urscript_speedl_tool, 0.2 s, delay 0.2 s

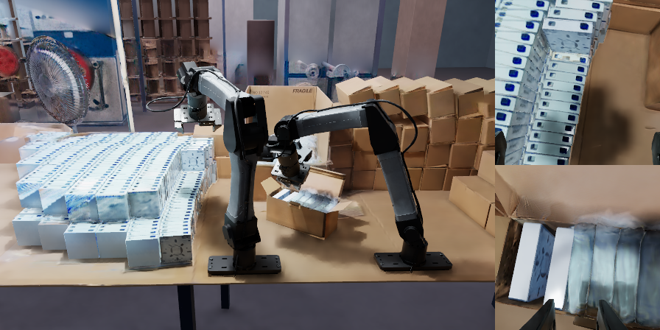R 145 511 1132, 21 82 54, 88 9 -47, 29. L -163 360 1241, -10 77 63, 99 0 16, 98. Camera 664, 0 37 93, 100 0 0

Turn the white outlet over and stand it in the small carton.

speedl(in_tool([0.002, -0.002, -0.048, 0.31, 0.18, 0.03]), a=5) # right
rq_move(74) # right
speedl(in_tool([0.000, 0.000, 0.000, 0.00, 0.00, 0.00]), a=5) # left
rq_move(0) # left
